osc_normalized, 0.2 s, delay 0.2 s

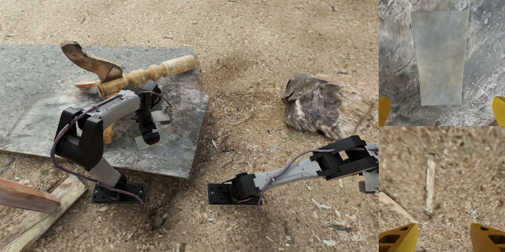R 90 -703 33, 2 5 -100, -5 100 5, 47. L 247 126 78, -1 0 -100, -91 -42 1, 94. Camera -157 -47 838, 49 0 -87, 1 -100 0

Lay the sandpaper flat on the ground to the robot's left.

[0.000, 0.003, 0.004, 0.002, 0.003, 0.005, 0.02, 0.000, 0.000, 0.000, 0.000, 0.000, 0.000, -1.00]
